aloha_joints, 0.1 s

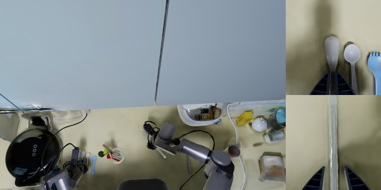R joints -54 -45 58 -96 125 -72 113, 406 -113 29, 21 15 -97, 59 -81 0, 28. L joints -8 81 -47 -127 18 47 22, 316 314 24, 50 -4 -86, -8 -100 0, 7. Camera 70 -25 1315, 46 -3 -89, -6 -100 0
[-0.137, 1.415, -0.814, -2.211, 0.306, 0.817, 0.391, 0.07, -0.946, -0.777, 1.014, -1.680, 2.177, -1.260, 1.975, 0.28]

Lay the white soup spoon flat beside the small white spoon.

[-0.122, 1.383, -0.802, -2.187, 0.294, 0.824, 0.391, 0.00, -0.946, -0.777, 1.014, -1.680, 2.177, -1.260, 1.975, 0.28]
